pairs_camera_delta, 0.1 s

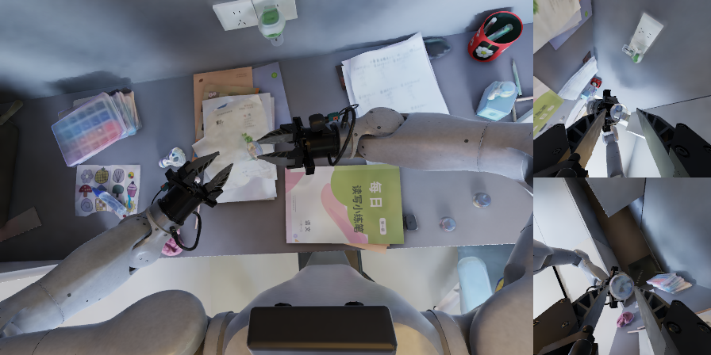R -10 -57 638, -99 11 -7, -13 -79 60, 37. L -89 -30 656, 74 -67 -7, -48 -46 -75, 47. Camera 876, -19 -13 -97

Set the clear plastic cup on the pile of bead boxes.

R: position x=-5 y=+1 z=+1 rotation rx=-0.3 ry=-0.3 rz=+0.1 grip=-2 | L: position x=+25 y=-6 z=-7 rotation rx=-0.5 ry=+1.2 rz=+0.3 grip=+1
